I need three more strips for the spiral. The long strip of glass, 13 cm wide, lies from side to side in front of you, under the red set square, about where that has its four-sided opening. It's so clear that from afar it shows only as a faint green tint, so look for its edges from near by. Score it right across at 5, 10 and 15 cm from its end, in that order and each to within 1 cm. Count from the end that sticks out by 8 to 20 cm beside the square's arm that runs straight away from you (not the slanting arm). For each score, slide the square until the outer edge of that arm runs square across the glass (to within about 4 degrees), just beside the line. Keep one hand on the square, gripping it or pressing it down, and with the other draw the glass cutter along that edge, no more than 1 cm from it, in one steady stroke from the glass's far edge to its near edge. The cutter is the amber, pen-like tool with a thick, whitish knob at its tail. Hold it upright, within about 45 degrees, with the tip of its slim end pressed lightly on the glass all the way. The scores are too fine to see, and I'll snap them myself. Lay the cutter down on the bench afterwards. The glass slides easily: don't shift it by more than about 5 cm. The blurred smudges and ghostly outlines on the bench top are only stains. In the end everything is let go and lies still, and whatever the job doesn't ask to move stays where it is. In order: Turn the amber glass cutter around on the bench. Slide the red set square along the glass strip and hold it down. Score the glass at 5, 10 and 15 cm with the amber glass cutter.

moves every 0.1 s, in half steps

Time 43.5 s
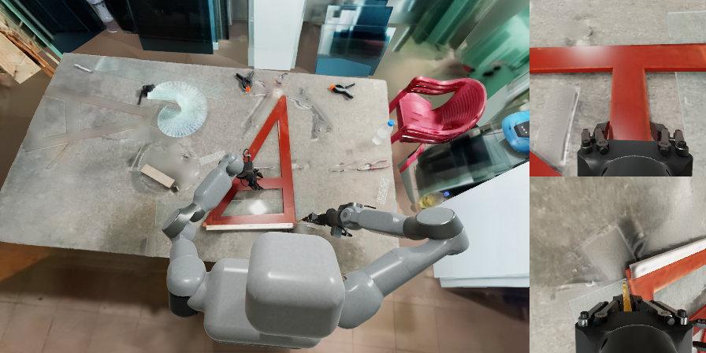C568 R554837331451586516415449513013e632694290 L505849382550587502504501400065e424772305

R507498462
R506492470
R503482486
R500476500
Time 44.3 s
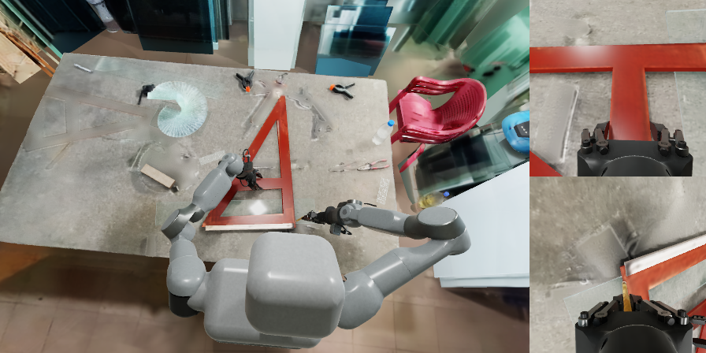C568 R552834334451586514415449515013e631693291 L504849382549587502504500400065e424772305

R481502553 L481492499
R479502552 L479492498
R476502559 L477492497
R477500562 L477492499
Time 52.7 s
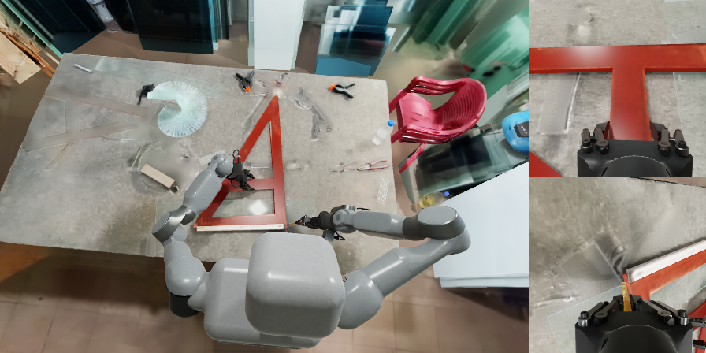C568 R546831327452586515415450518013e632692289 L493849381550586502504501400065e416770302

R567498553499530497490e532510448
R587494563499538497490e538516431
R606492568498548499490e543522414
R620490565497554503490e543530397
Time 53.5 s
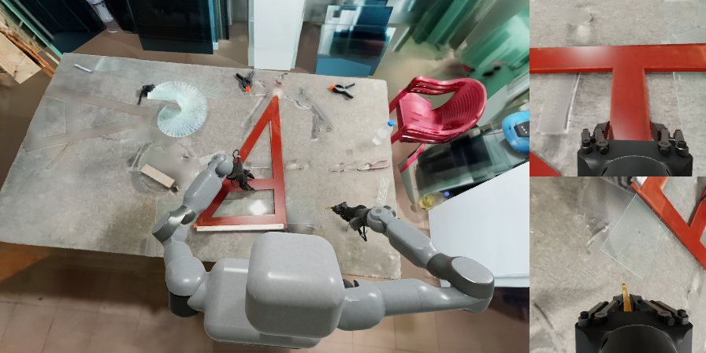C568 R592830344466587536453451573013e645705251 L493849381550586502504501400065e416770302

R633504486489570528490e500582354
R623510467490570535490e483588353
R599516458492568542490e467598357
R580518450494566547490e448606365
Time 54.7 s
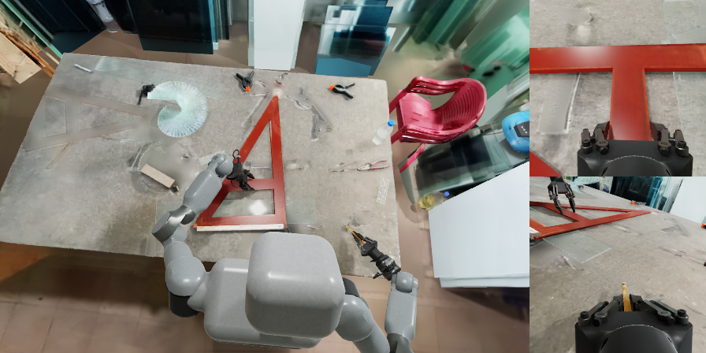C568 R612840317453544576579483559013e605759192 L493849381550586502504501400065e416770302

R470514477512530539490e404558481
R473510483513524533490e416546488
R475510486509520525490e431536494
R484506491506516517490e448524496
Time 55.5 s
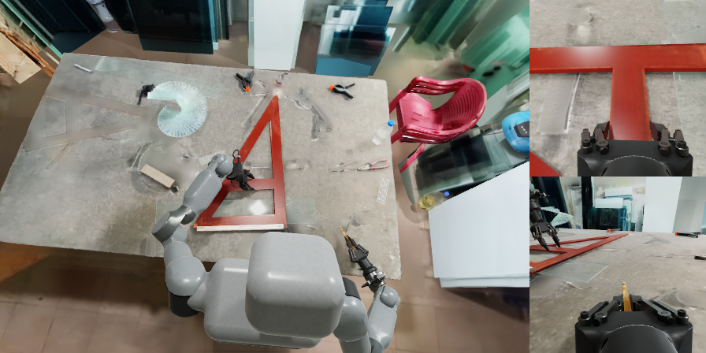C568 R606842313459526587591500543013e587769190 L493849381550586502504501400065e416770302

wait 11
R502510501 L498502499
R502518501 L498500499
R499520504 L498500499500500500519
R496518505 L498500499500500500519
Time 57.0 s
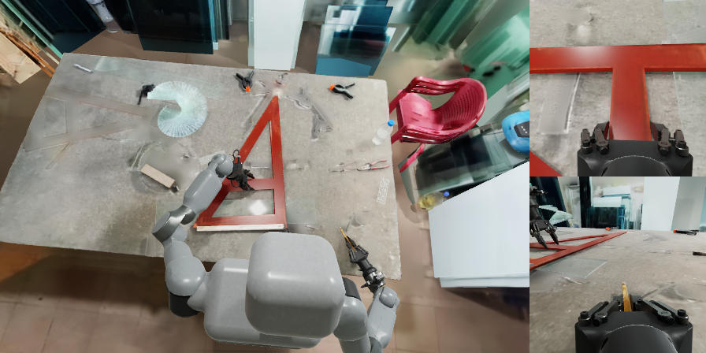C568 R607845313460526588591500542013e587770191 L493849381550586503504501400072e416770302

R497518503 L499500497498500499516
R497518503e487518516 L499498497498500499505
R497510503501498498522e484516513 L492484499
R499504504500500500522 L487472499
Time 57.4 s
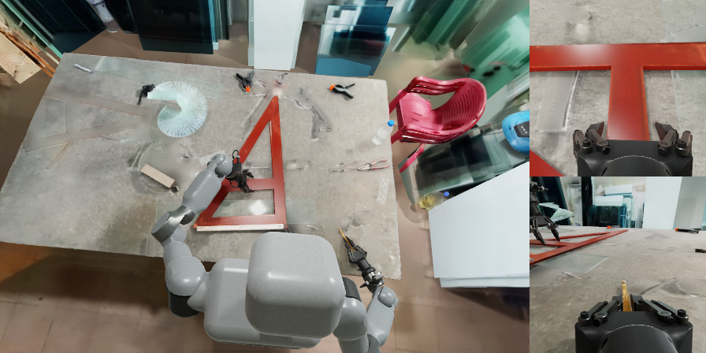C568 R606848313459526587591500543021e586773193 L492848380550587502504500400082e415770302

R499500502500500500518 L478456502
R499498502500500500506 L475444503
R499482502 L473442504
R499466504 L477444504
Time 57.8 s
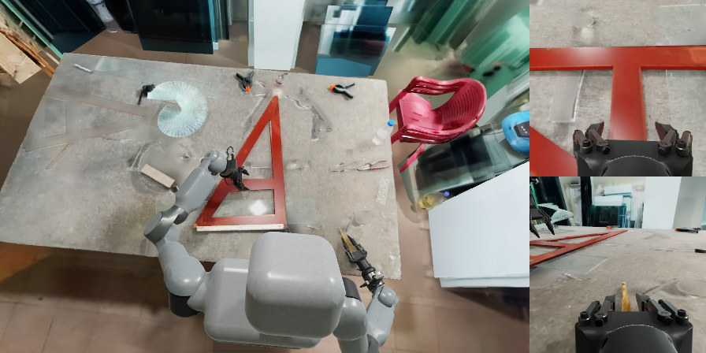C568 R606846313459526587591500542033e585772192 L486839380550587502504499400082e410767301

R501456496503500499529 L487462501
R503458493501500498529 L494478504
R502466490500500500520 L500488500e486484507
R503468493500500500505 L497490501e486482509
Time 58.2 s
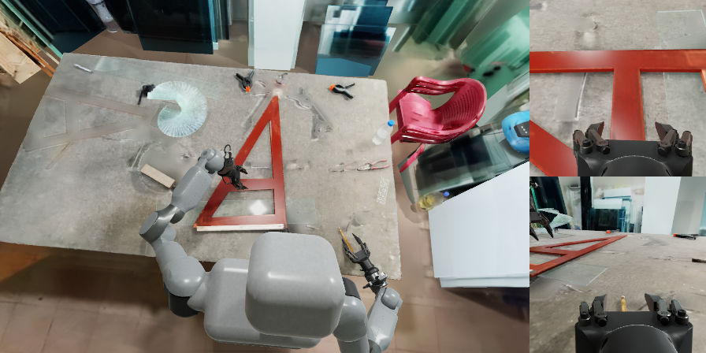C568 R607839312460526588591500542061e585769188 L485835380550586502504500400082e407765301

R501476492 L495492502
R500480494 L500494500
R501484496 L502492501
R501488498 L500492500
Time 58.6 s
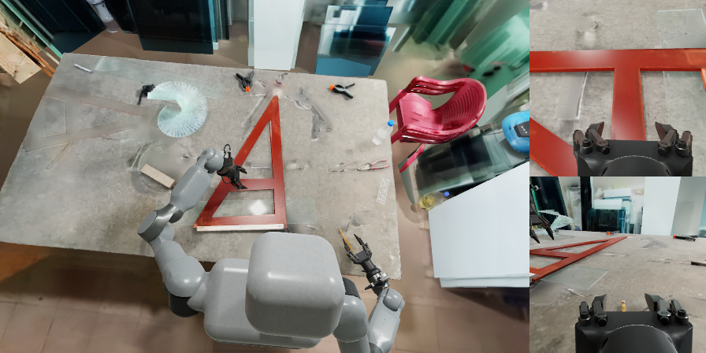C568 R607835311460526588591500542061e585767186 L484835380550587502504500400082e406763302

R501488498 L499494502
R501488498 L499494502e491486507
R501488498 L500494500e491484507
R499488497 L497496501
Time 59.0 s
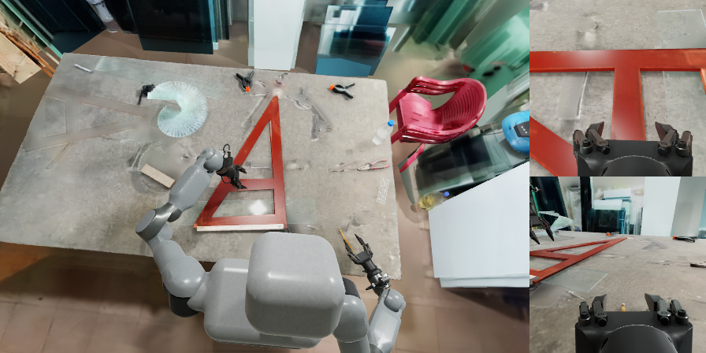C568 R607833311460526588591500542061e585766185 L484834380550586502504500400082e405762302

R498492499 L502496501
L501494503
L502496501
hold
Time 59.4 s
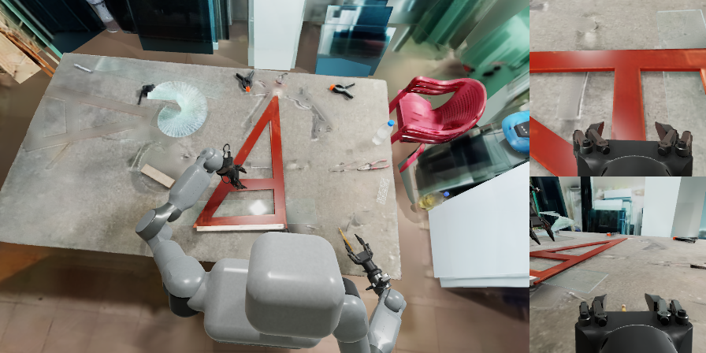C568 R607833311459526588591500542061e585765185 L484834380550586502504500400082e405762302

hold
hold
hold
hold
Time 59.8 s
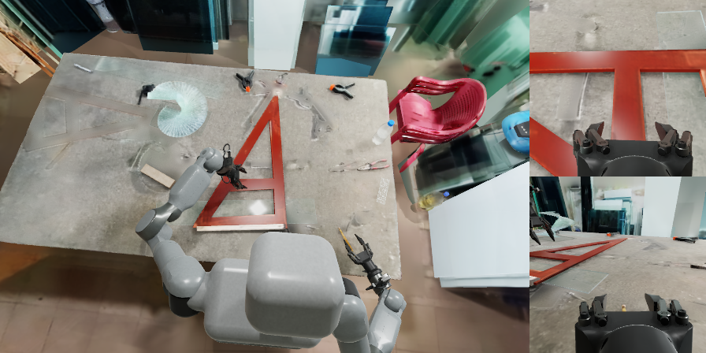C568 R607832311459526588591500542061e585765185 L484834380550586502504500400082e405762302

hold
hold
hold
hold
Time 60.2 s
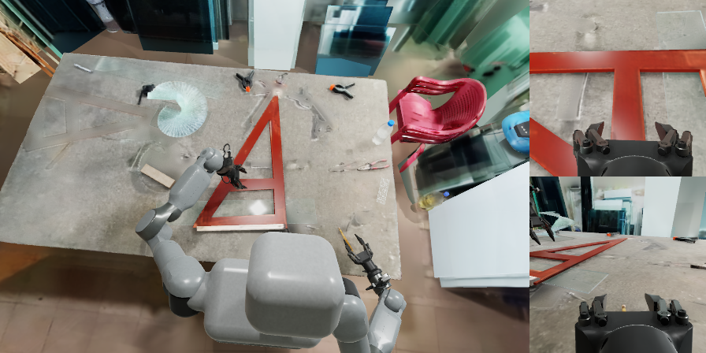C568 R607832311459526588591500542061e585765185 L484834380550586502504500400082e405762302

hold
hold
hold
hold
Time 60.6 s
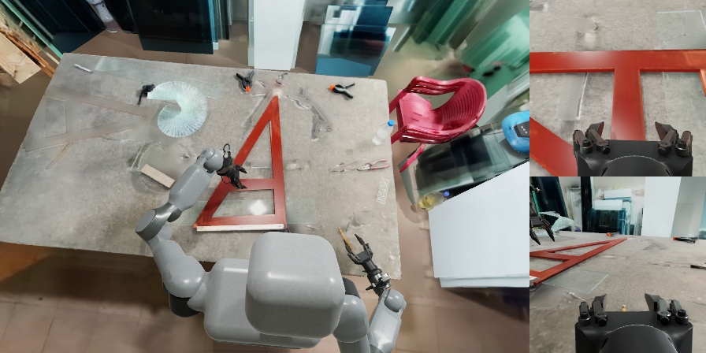C568 R607832311459526588591500542061e585765185 L484834380550586502504500400082e404762302

done
